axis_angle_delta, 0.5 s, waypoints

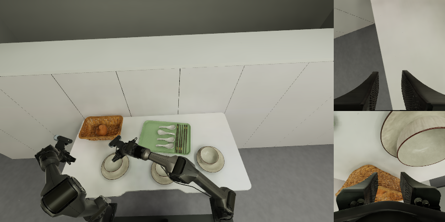R 305 250 134, 35 47 -81, -77 64 4, 34. L 257 548 209, 37 34 -87, -22 -88 -43, 26. Camera -115 -40 987, 65 0 -76, -4 -100 -3

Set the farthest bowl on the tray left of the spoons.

right position: -0.8 1.6 -1.9; rotation: 0.23 -0.32 -0.92 1.2; gripper: 3.5
left position: 0.0 0.0 0.0; gripper: 2.6
